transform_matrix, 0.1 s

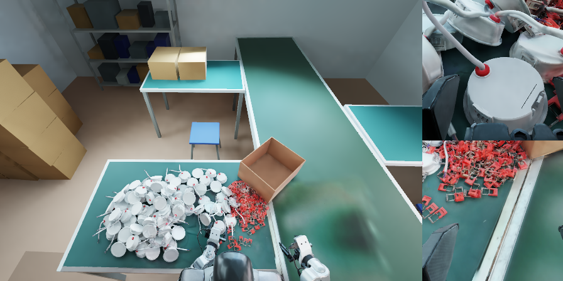R 170 -271 158, 72 31 -62, 38 -92 -1, 80. L 254 40 26, 88 -30 -37, -32 -95 0, 76. Camera -41 54 1085, 65 4 -76, 4 -100 -1
right matrix: 0.576 0.382 0.723 0.170 0.226 -0.924 0.308 -0.271 0.786 -0.013 -0.618 0.158; gripper: 0.080
left matrix: 0.348 -0.316 0.883 0.254 -0.112 -0.949 -0.296 0.040 0.931 0.004 -0.365 0.026; gripper: 0.076

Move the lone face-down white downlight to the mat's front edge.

right matrix: 0.575 0.382 0.723 0.170 0.226 -0.924 0.307 -0.271 0.786 -0.013 -0.618 0.158
left matrix: 0.341 -0.311 0.887 0.257 -0.112 -0.951 -0.290 0.037 0.933 -0.001 -0.359 0.019; gripper: 0.075
